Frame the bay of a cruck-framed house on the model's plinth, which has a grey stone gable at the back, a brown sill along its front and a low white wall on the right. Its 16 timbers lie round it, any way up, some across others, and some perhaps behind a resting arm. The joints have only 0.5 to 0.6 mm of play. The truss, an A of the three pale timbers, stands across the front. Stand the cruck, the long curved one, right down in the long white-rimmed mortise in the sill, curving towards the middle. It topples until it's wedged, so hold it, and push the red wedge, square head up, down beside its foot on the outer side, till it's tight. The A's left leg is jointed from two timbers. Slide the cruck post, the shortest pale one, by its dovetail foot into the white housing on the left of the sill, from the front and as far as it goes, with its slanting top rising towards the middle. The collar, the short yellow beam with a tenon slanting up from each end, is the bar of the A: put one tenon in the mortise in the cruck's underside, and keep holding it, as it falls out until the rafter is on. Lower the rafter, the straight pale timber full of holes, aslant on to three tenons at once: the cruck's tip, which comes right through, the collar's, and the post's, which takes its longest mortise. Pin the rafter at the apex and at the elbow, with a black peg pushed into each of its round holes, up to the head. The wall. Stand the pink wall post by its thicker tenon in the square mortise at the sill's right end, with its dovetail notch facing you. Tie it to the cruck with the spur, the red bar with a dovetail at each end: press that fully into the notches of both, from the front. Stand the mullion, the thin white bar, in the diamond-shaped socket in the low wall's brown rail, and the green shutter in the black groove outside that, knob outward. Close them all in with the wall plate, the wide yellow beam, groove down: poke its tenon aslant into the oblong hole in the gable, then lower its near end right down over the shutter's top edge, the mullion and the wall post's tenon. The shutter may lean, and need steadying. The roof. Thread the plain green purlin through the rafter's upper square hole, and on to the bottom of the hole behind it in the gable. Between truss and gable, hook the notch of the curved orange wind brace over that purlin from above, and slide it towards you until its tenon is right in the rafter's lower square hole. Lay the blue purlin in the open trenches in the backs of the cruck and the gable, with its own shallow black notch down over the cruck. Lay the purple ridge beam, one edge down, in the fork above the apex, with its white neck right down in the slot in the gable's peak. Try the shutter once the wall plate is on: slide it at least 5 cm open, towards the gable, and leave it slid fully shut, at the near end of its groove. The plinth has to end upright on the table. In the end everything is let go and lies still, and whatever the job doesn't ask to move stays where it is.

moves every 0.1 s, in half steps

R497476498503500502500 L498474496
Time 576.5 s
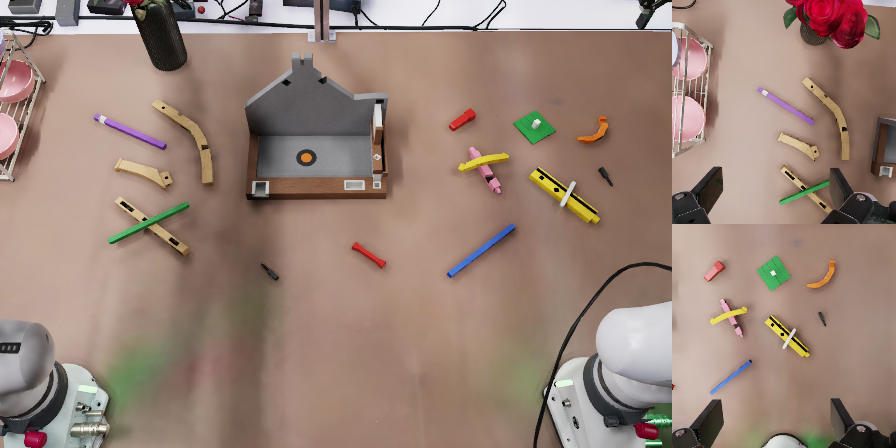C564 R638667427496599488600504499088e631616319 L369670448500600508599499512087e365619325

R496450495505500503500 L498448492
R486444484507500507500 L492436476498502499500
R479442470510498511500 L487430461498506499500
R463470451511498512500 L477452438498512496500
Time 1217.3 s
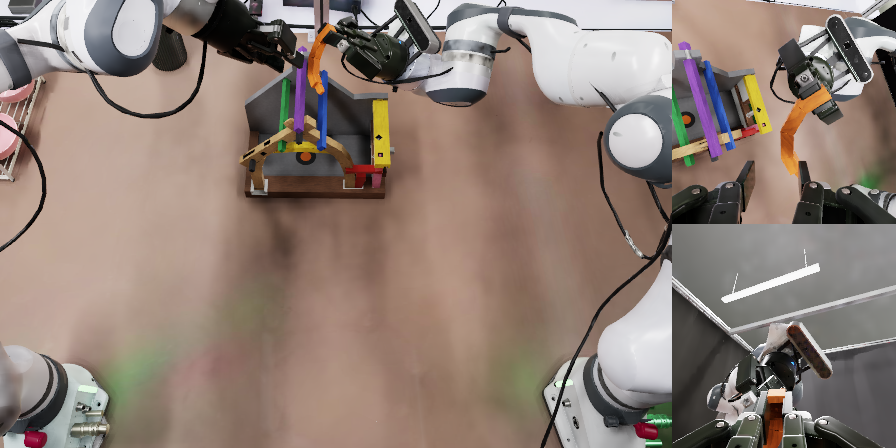C564 R494658418432434470462497592014e614647362 L482664406562577518578445469039e366614301

R470502476514482509490
R471504475514482509490
R474506477510484506490
R478512479508486503490
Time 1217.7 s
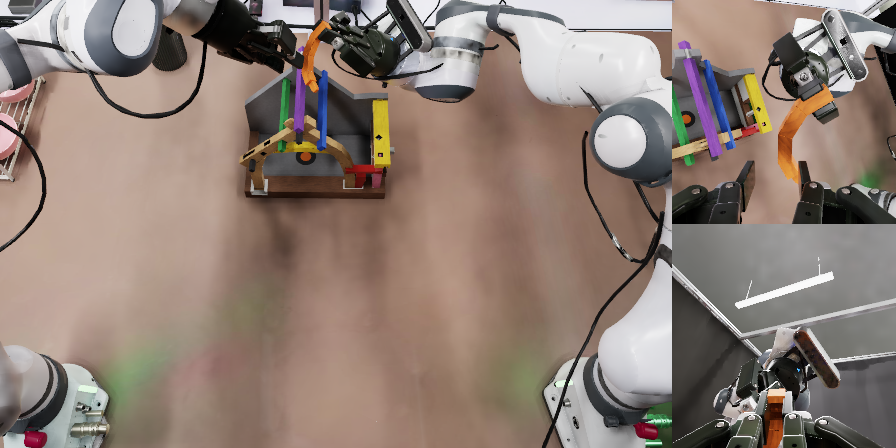C564 R492656417437431465460491591014e611651365 L482664405561577517578445469039e366614301

R482516479506488499490
R485516479505488496490
R486516477506488494490
R486514477506488494490
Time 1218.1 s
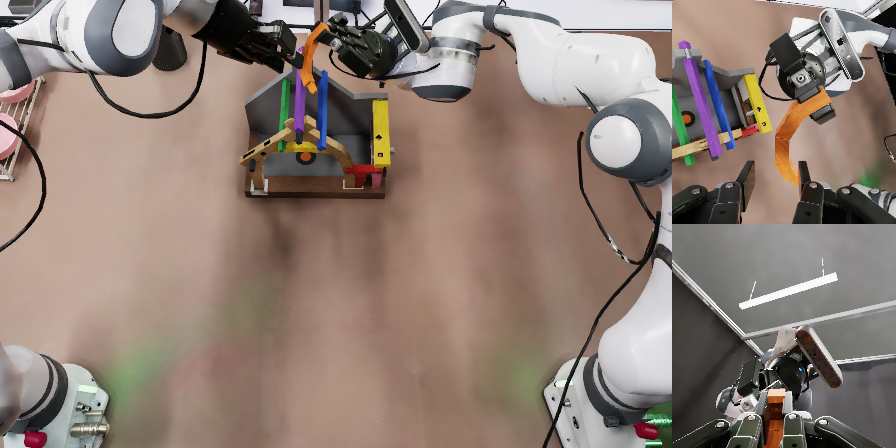C564 R492657417438431463459489590014e611653366 L482664405561577517578445469039e366614301

R487512483503490495490
R490508489500492496490
R493506496498494496490
hold
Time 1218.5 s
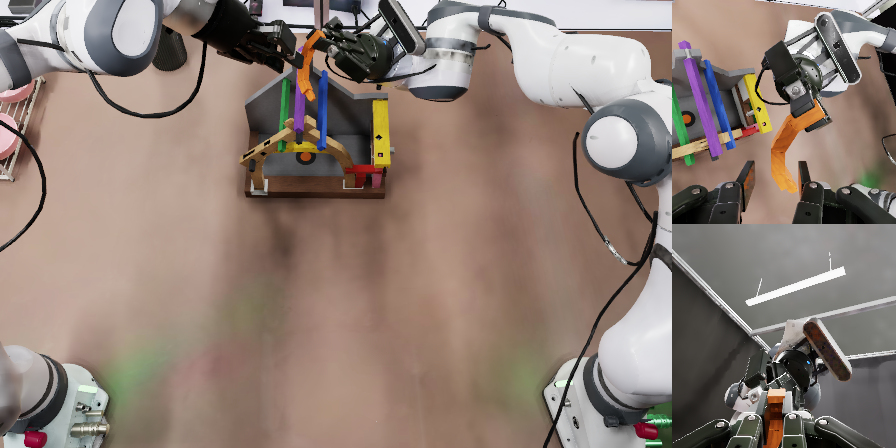C564 R490658414438433460456488589014e610654366 L482664405561577517578445469039e366614302

hold
hold
hold
hold
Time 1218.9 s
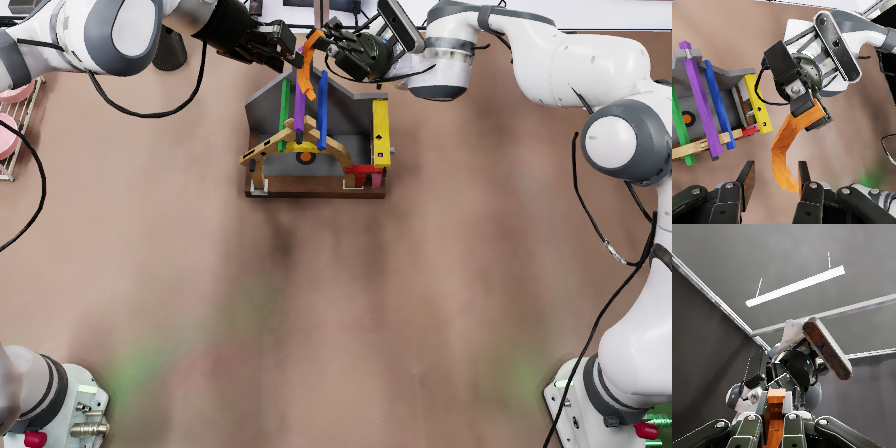C564 R490658415438432460454489588014e610654366 L482664406561577517578445469039e366614302

hold
hold
L504506500500502504500
L509510501499502506500
L512514503
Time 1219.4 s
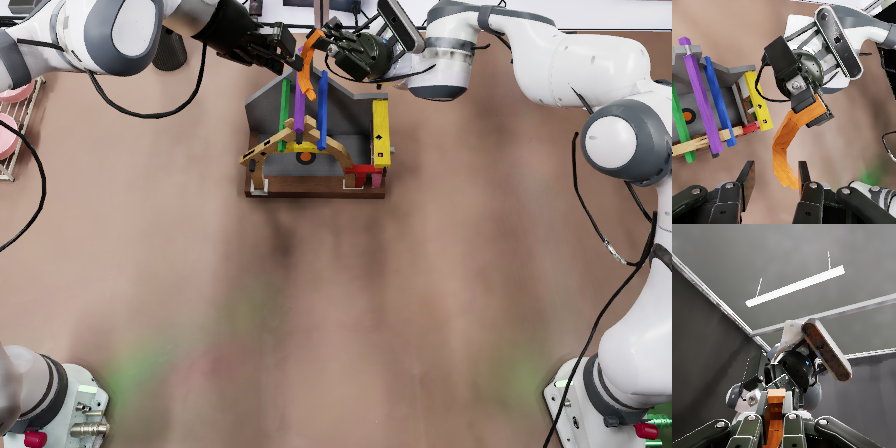C564 R490658415438433460454489588014e610654366 L482665405561578516578445469039e366614302

L515514510
L520516513
L522518514
L526518514
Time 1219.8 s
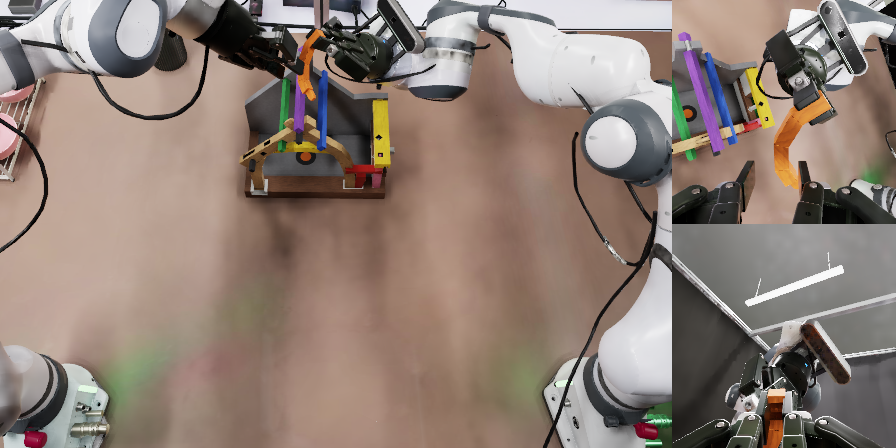C564 R490658415438433460454489588014e610654366 L482667404560579515578446470039e367614302

L528518515
L530516516
L530514519
L529508518
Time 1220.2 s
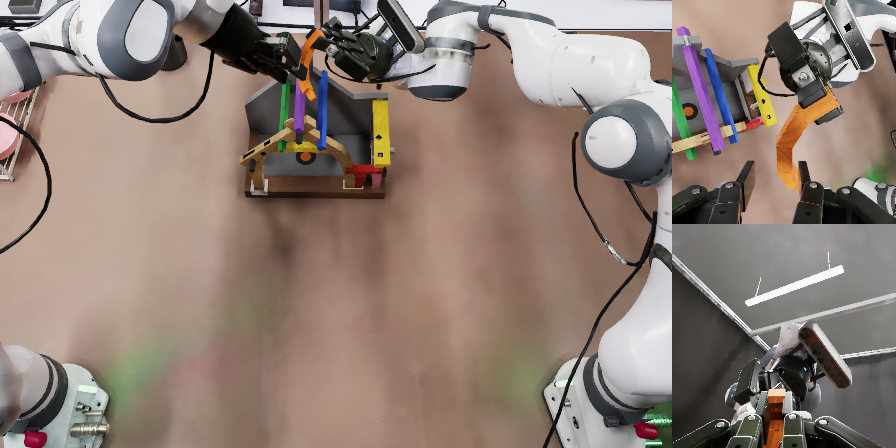C564 R490658415438433460454489588014e610654366 L483670404559579514579447470039e368614303

L526502519
L525498516
L524496518
L523496517
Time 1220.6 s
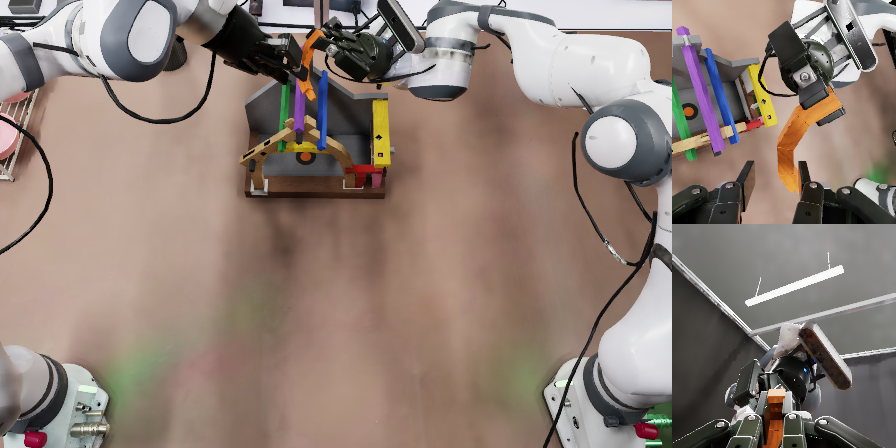C564 R490658415438433460454489588014e610654366 L483670405559579515579447470039e369614303

L523496517
L522498514
L518500509
L511500505
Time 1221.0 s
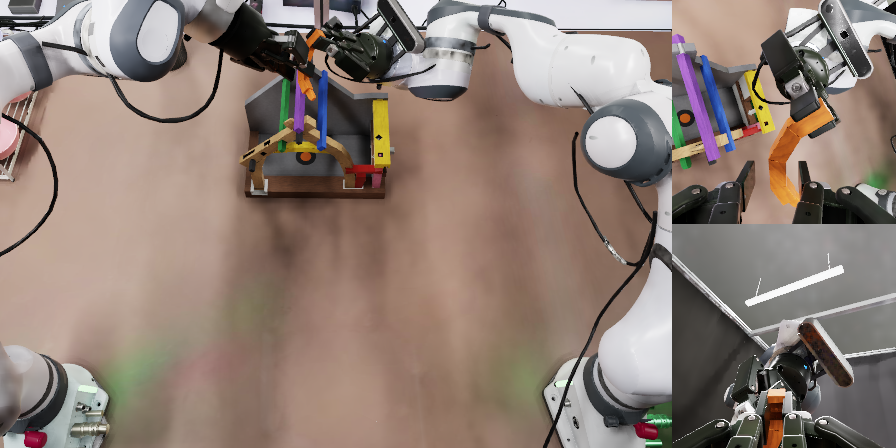C564 R490658415438433460455489588014e610654366 L486670407559579516579447469039e370614304

hold
hold
L495498497
L495498497
L495500497
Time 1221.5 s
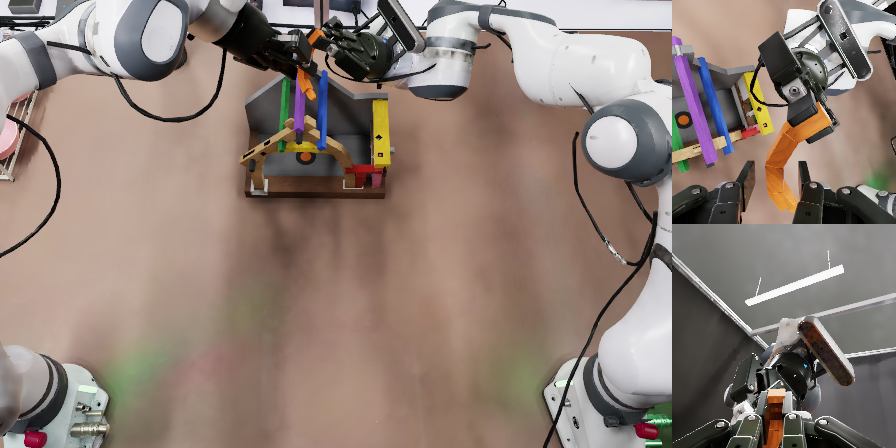C564 R490658415438433460455489588014e610654366 L487670407559579517579447469039e371614305

L495500497
L495500497
L495500497
L495500497
L495500497
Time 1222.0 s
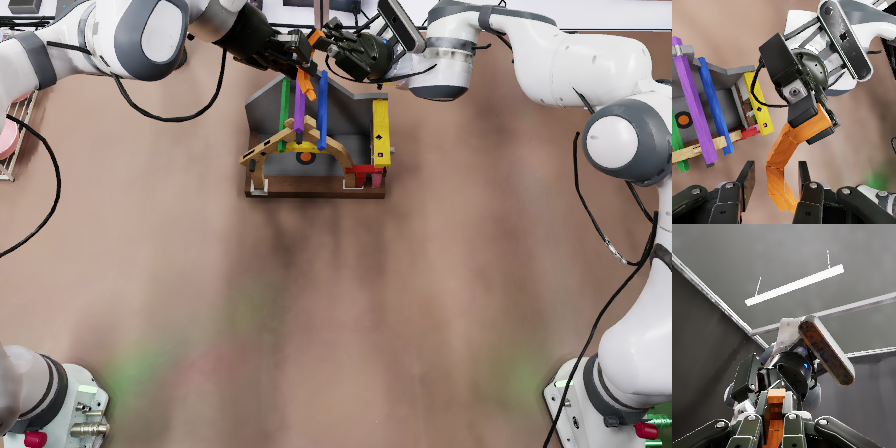C564 R490658415438433460454489588014e610654366 L487670407559579517579447469039e371614305

L495500497500500500461
L495500497500500500461
L496500495500500500462
L496500495500500500478
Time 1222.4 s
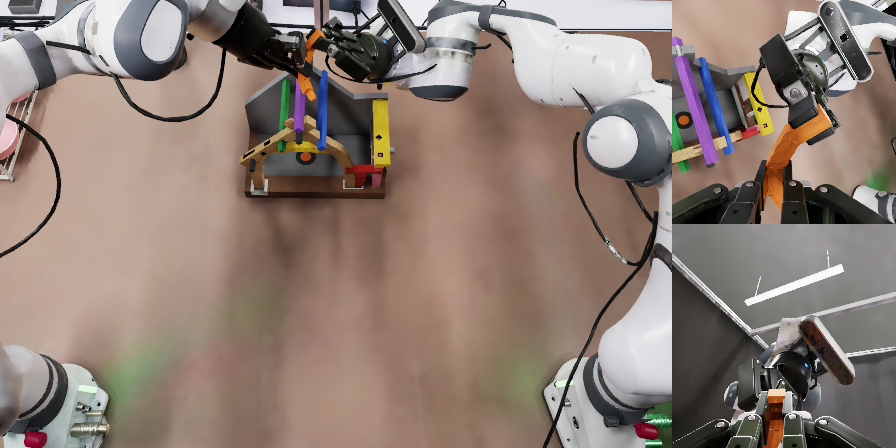C564 R490658415438433460455489588014e610654366 L487670407559579517579447469014e371614305

L496500495500500500485
L496500495500500500485
L496500495500500500485
L496500495
L498500496
hold
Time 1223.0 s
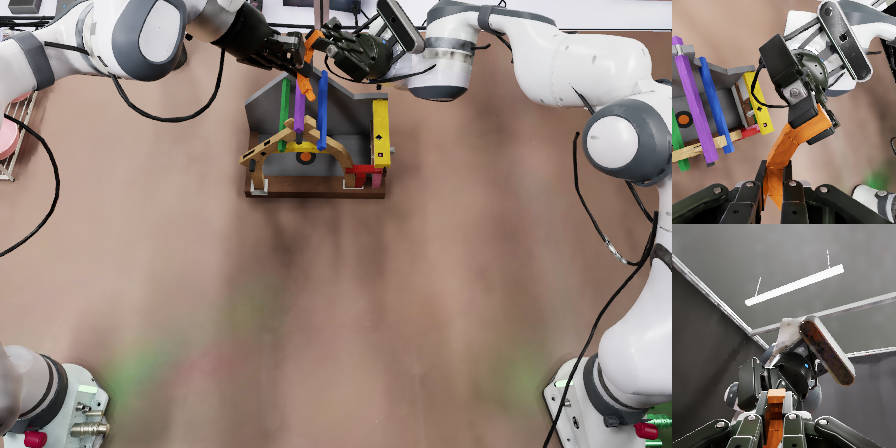C564 R490658414438433460454489588014e610654366 L487670407560578517579447469014e371614304

hold
R503500502
R503500502
R503500502
R503500502
R503500502
R503500502
R503500502
R503500502
R503500502
R503500502
R503500502
R503500502
hold
R502500504502500501514
R502500504502500501514
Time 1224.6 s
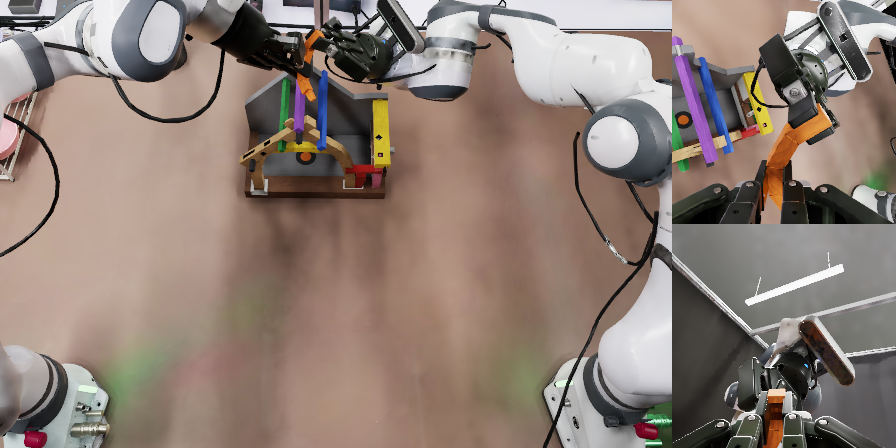C564 R490658414438433460455489588017e610654366 L487670407560578517579447469014e370614304

R502502504502500501514
R500500500499500502506
R491498492 L502498504
R485496486 L503498507
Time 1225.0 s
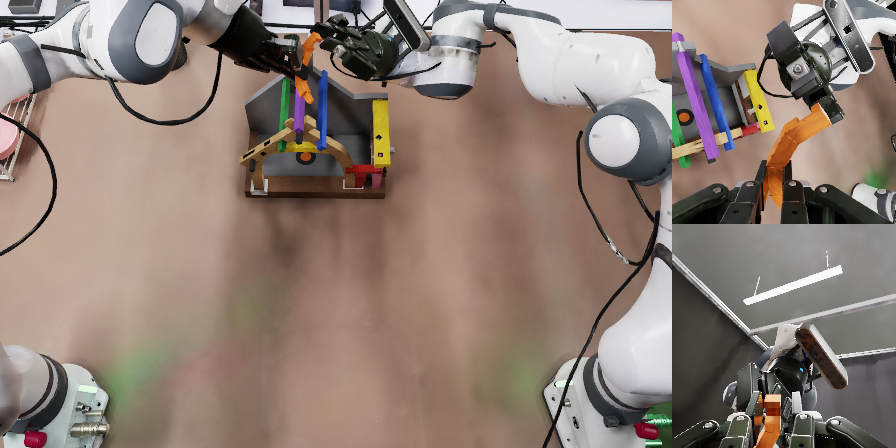C564 R492658416437433460456489589027e611654366 L486670406560578516579447469014e370614304

R484498485 L505500508
R486500489 L505500508
R492502495 L505500508
R496502502 L505500508
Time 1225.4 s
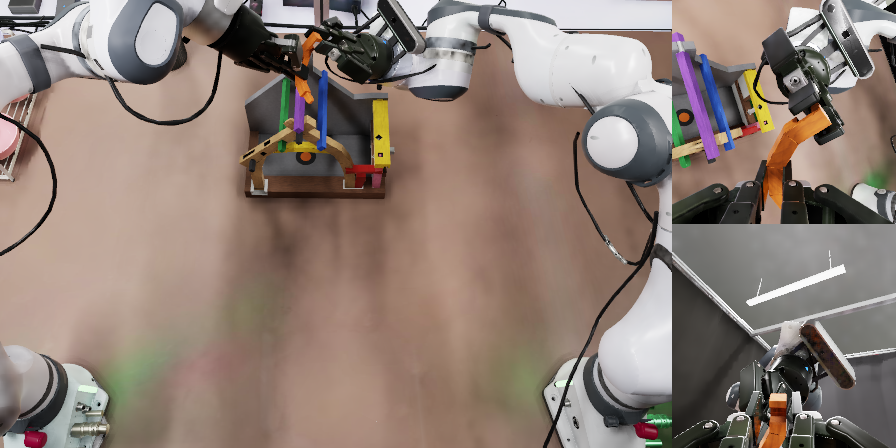C564 R490658414438433459454489588027e610654366 L486670406560578516579447469014e369614304

R499502506 L505500508
R514516516 L485482505501506506490
R527530524 L466464502503510511490
R541544533 L446468506502516515490
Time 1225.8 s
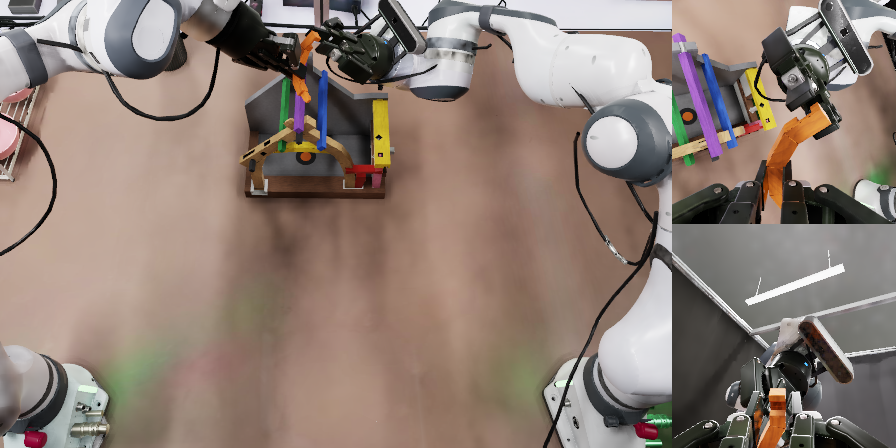C564 R491659415437433460455489589027e610654366 L484668405558580515579449467014e369614304

R550554536 L433476512500518514490
R551546532494504494500 L427508523500520514490
R542538527491506485500 L424536530499520513490
R533524516490506482500 L440544528501518510490
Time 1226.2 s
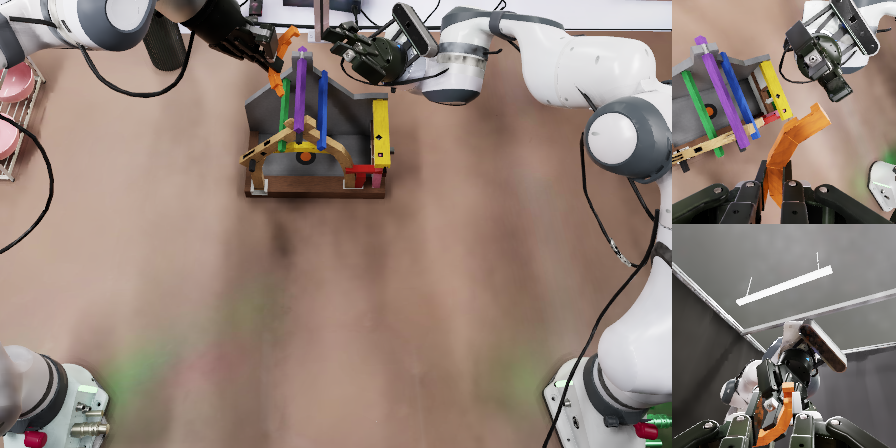C564 R497666421435433465458494590027e613655368 L474669408553584509580454461014e368614305

R523504512490506475500 L449558532499516506490
R517486511486508470500 L457570534497516505490
R513474513482510465500 L460582537495516504490
R511472509483508470500 L473566528496514500490
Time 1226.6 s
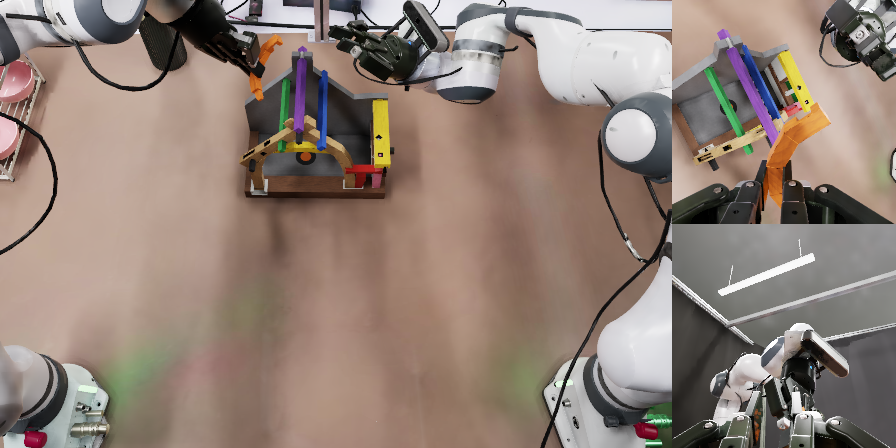C564 R499666424426439471462502592027e617649364 L466678413549587506579458456014e370615307

R512464510481508469500 L477568528495512497490
R514458516479510470500 L477570528496512495490
R515452521477512469500 L471578531494514494490
R514460516481510474500 L477564526494512494490
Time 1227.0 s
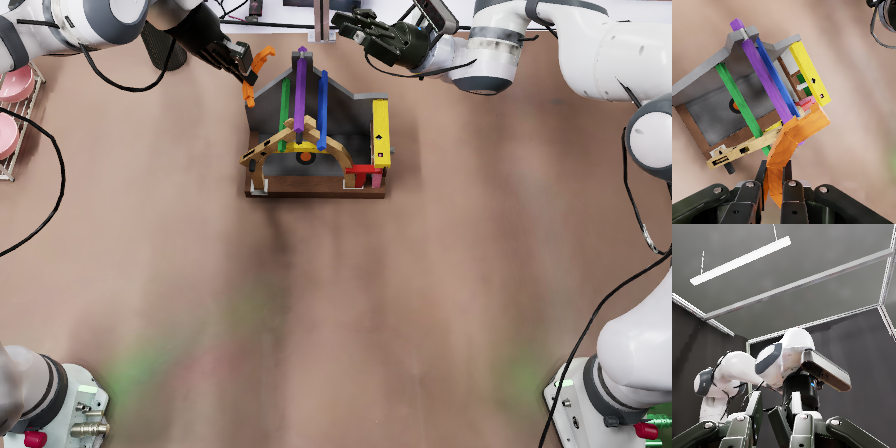C564 R500661427418447479467513594027e619639357 L461688417549587502577458452014e373616311

R515452514481510474500 L477566528494510494490
R515446517479512473500 L478568531494510494490
R517438522476514471500 L476576534493512493490
R516448515480510476500 L482564529495510492490
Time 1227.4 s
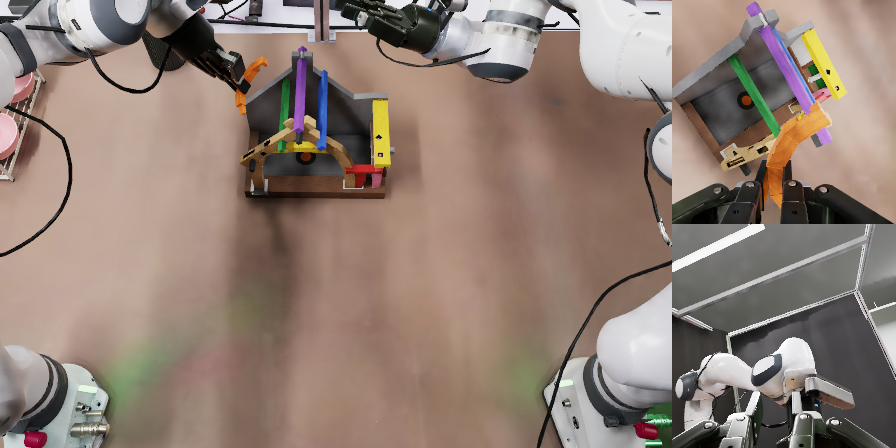C564 R501654430411456487475523594027e620631348 L456698421548587497575457450014e376617315

R518442513480510476540 L484568533494510491490
R519438514478512475540 L489570536495512490490
R521432520478514472540 L487578539495514490490
R519440514481512478540 L490562539496510491490
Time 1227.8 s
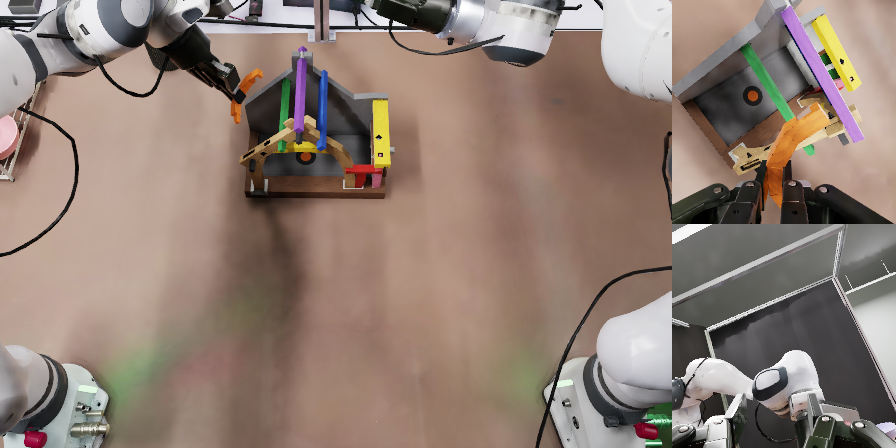C564 R502646433406467494483533593060e621625339 L452709424550587492571454447014e380619320

R523436512482512477534 L498566541495510490490
R526434512480514476521 L505570541494512487490
R528430515478514472508 L507580542493516484490
R534420514475516465500 L519590541493516481490
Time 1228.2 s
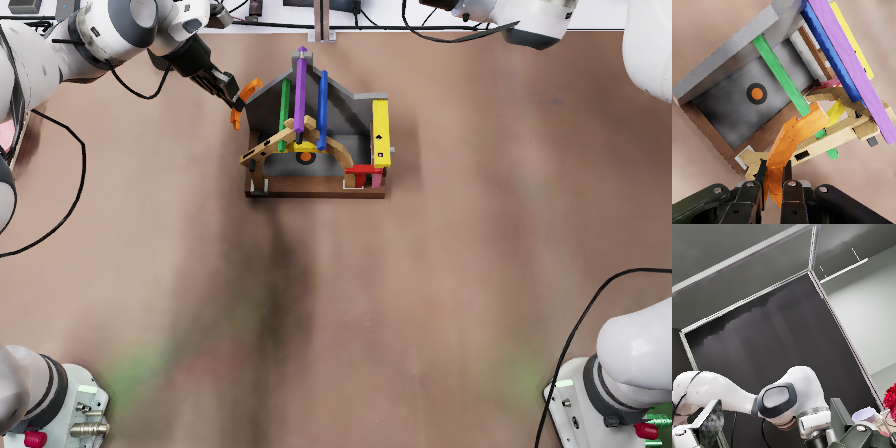C564 R504638436403478504494542590088e621620330 L451719427552585487567450444014e385623328

R537410512473516460500 L536594537492516479490
R532424509479514466500 L539570532495512482490
R538420507479516466500 L543554525496510483490
R543424510477516462500 L546538522498508485490
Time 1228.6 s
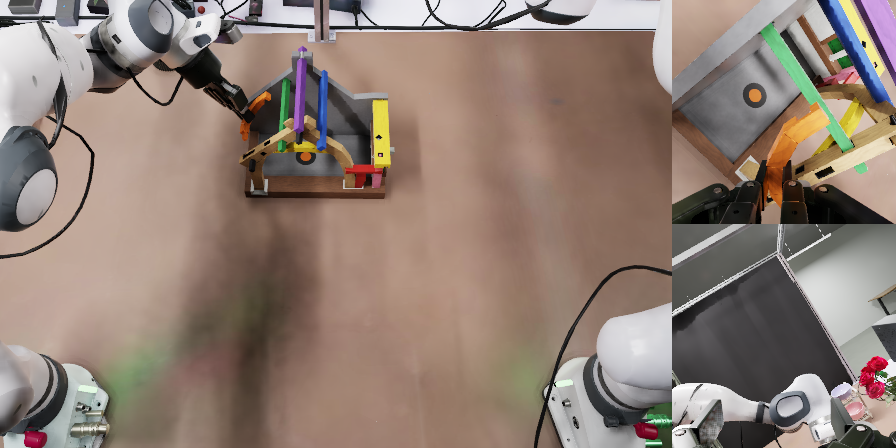C564 R508627437401497513509552585088e621617319 L455731430555581481561446442014e391630336

R552428511472518459500 L542526517500504486490
R560422509470522458500 L537522516499502487490e502522530
R566430504470524458500 L526514514500500488490e500516523
R570442497471524456500 L517506518500498488490
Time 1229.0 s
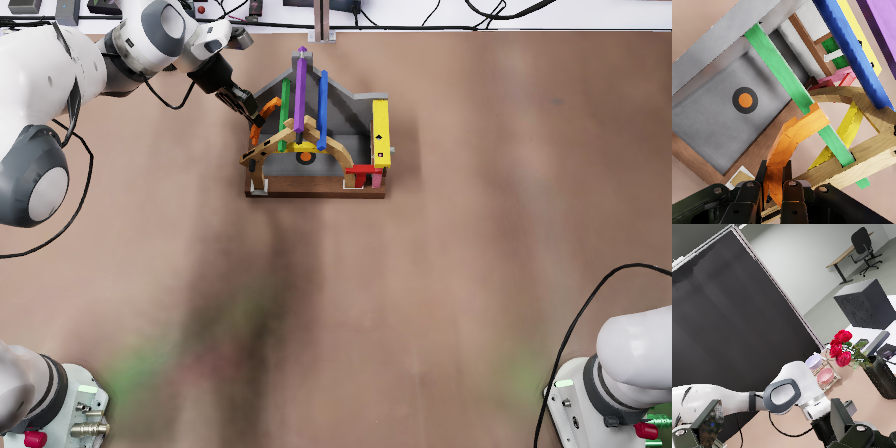C564 R516619437405522520529558576088e621615312 L460734429556580478558443441014e392632339

R574458492471524456500 L509504520501498491490
R577470487471524456500 L507502519503498492490
R581486480470524458500 L508502517503498492490
R586496476470524458500 L508504517503498492490
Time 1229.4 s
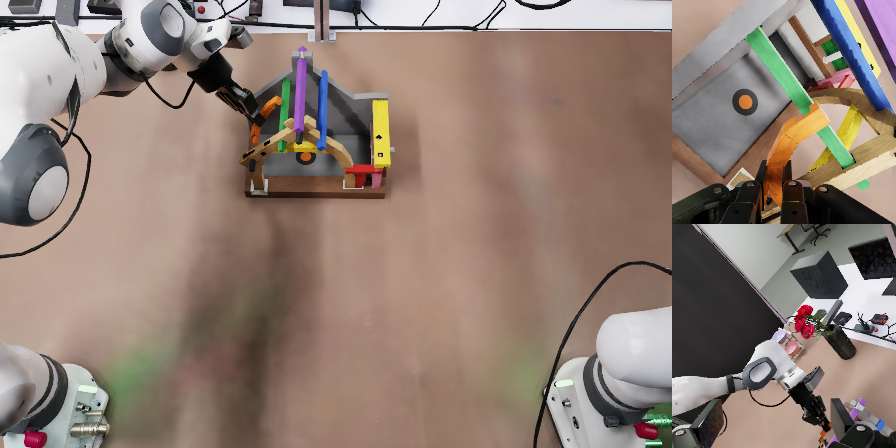C564 R525616434415545526551558564088e621614307 L460734430557579478557443441014e392632339

R590510469469524455500 L507504516503498492490
R592520466469526455500 L504506512
R593530461469526455500 L502504508
R594536460471526456500 L502500504
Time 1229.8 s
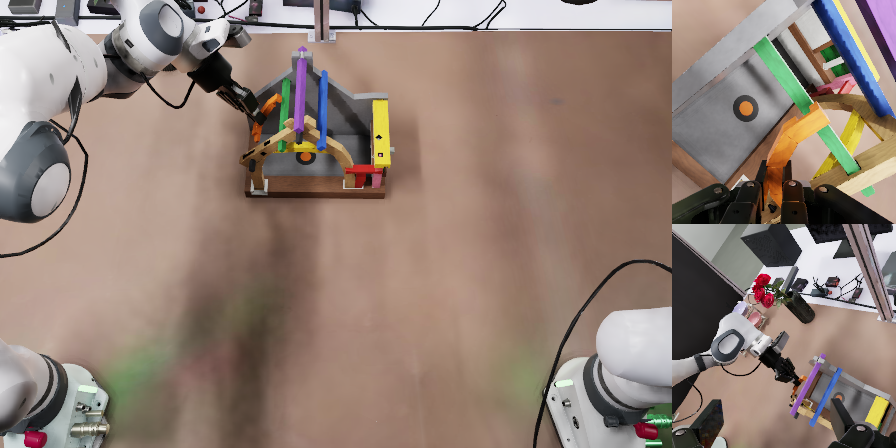C564 R537621429430567525569553550088e621614304 L460735432559578479556442441014e392633340

R570524471478522467500
R569528473480522468500 L503496499
R571536469478524463500
R561530474481520469500
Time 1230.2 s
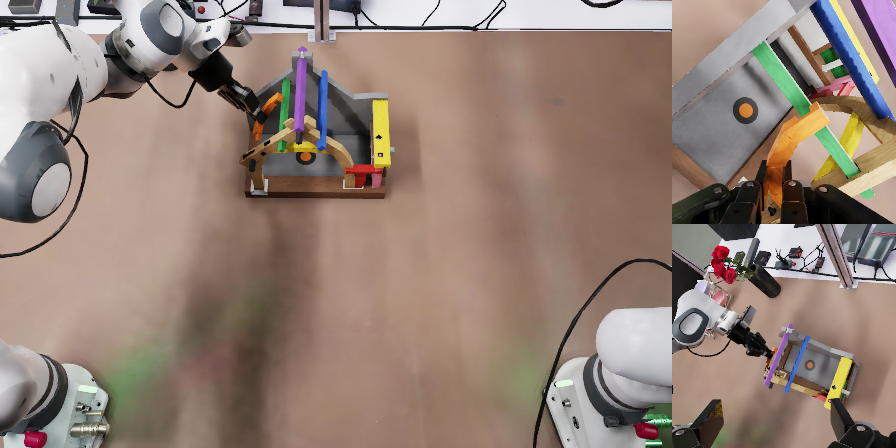C564 R545628424444580522580545539088e620614302 L461735432559578480556442441014e392633340

R563534471481522467500
R569540470478524463500
R560528476484522469500
R558530475484522466500
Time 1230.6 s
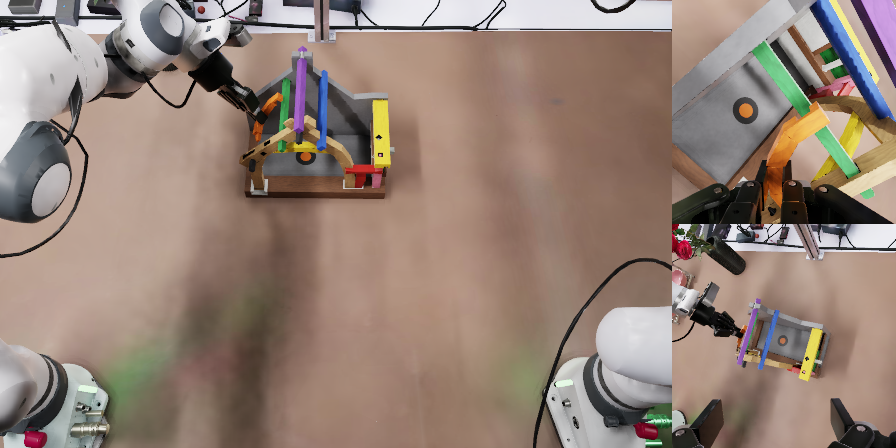C564 R552635419459589517589535529088e620614301 L461735432559578480556442441014e392633340

R562534473481524462500
R563538471477528455500
R558536475475530454500
R546524487475530454500
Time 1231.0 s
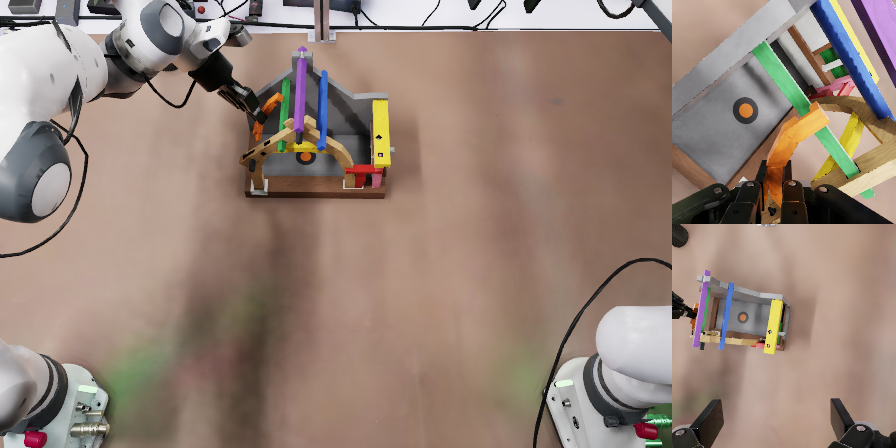C564 R559643412482598510597516517088e619614303 L461735432559578480556442441014e392633340

R537514502474528455500
R523500512481510462500
R513492517490492470500
R503488511497476475500
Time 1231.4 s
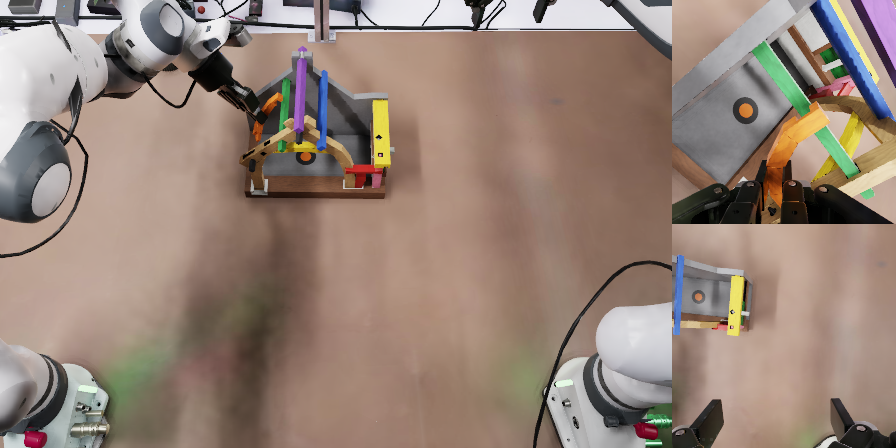C564 R562646409503600502599497515088e618615312 L461735432559578480556442441014e392633340

R497486501500468477500
R498482496502472482500
R500482496502478485500
R506484499501482487500
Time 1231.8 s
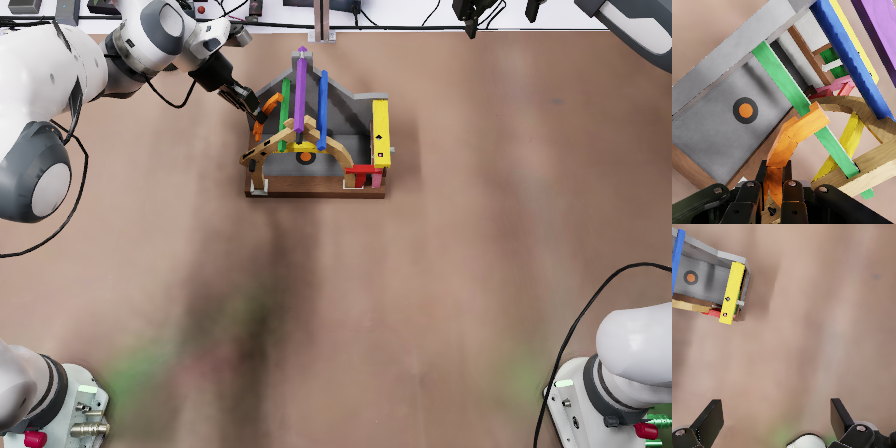C564 R560646406511599503595489529088e617616315 L461735432559578480556442441014e392633340

R506486501501484487500
R506488501501486487500
R503488502502486489500
R501488503502486489500
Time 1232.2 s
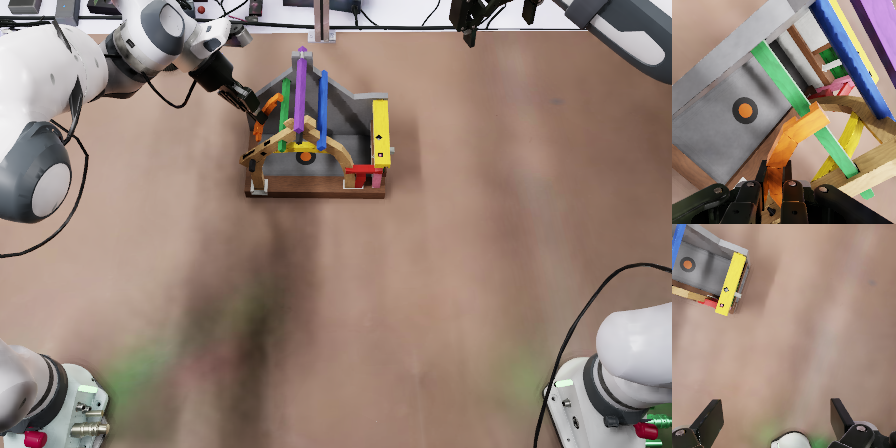C564 R559646404516599504591484537088e617616314 L461735432559578480556442441014e392633340

R506488509503490492500
R509488513501496494500
R512490515
R515490517
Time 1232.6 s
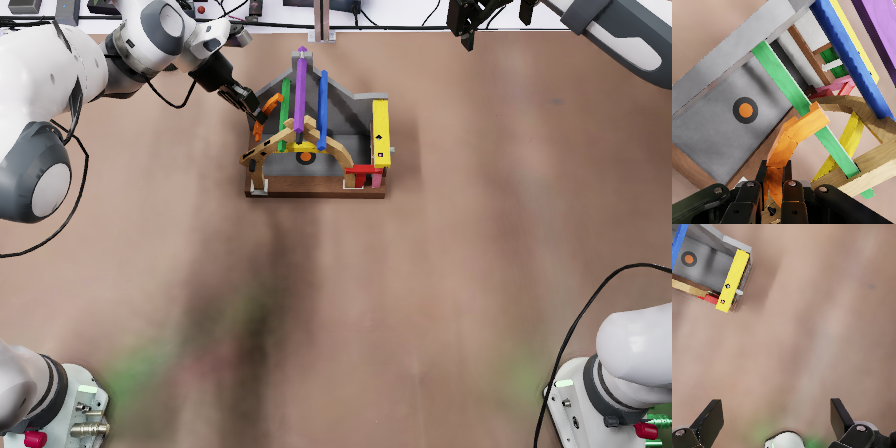C564 R558646403517598504590483540088e616616314 L461735432559578480556442441014e392633340

R514490518
R514490518
R509490515
R503492511
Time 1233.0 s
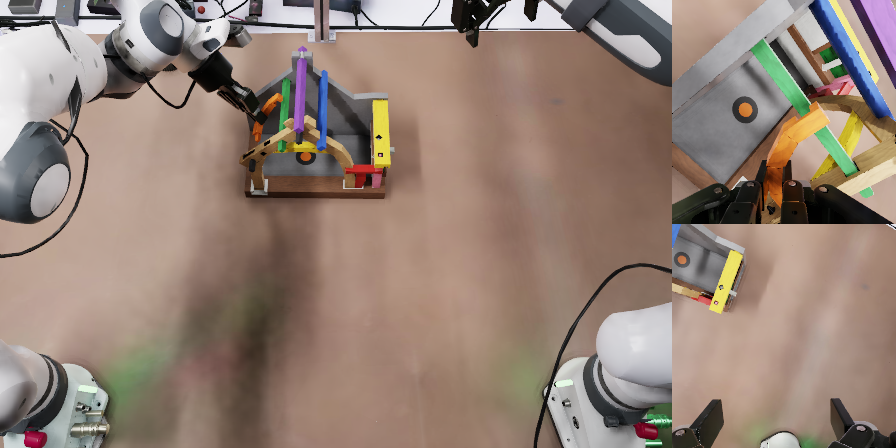C564 R560645404519598505590481540088e616616315 L461735432559578480556442441014e392633340

R499494506
R496496502
hold
hold
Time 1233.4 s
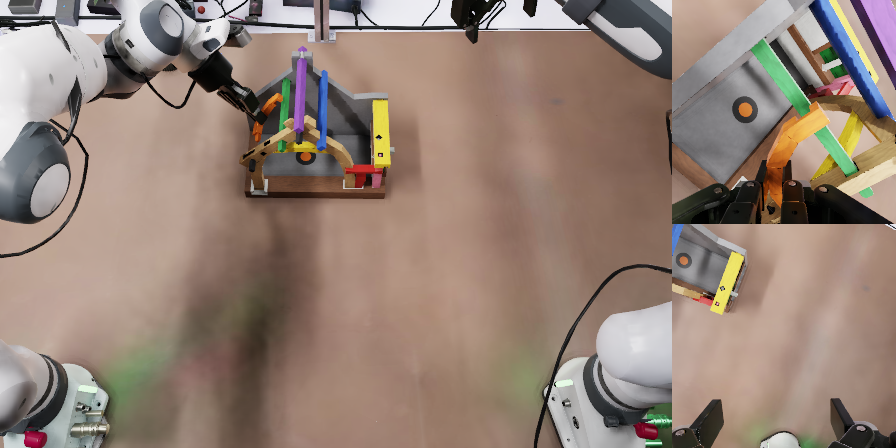C564 R560645405518598505589481541088e616617317 L461735432559578480556442441014e392633340

hold
hold
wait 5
R491504480501486491500
R478508460500472481500
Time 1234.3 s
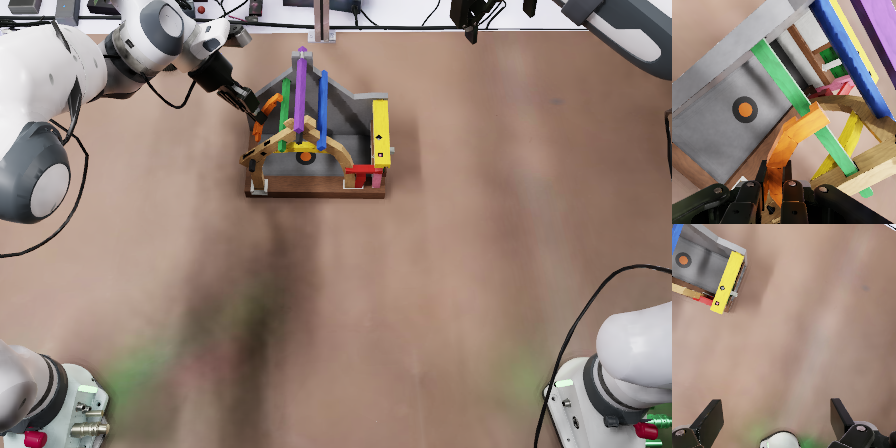C564 R559644404520598505589480542088e616617317 L461735432559578480556442441014e392633340

R462512443500458474500
R453518435499448471500
R448524436498446470500
R450528440496446469500
